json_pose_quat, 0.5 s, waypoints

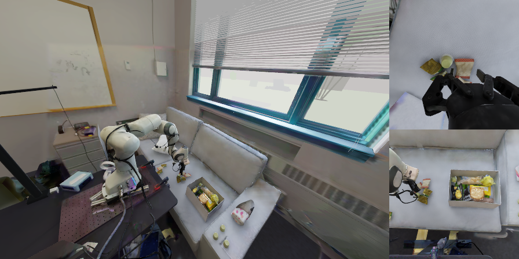R 522 88 26, -7 -1 -100, 84 55 -7, 69. Camera -73 -677 1075, 62 64 -45, 74 -67 6
{"arm": {"position": [0.522, 0.088, 0.026], "rotation": [0.028, -0.476, -0.878, 0.022], "gripper": 0.069}}

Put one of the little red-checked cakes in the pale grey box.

{"arm": {"position": [0.522, 0.088, 0.005], "rotation": [0.033, -0.478, -0.877, 0.022]}}
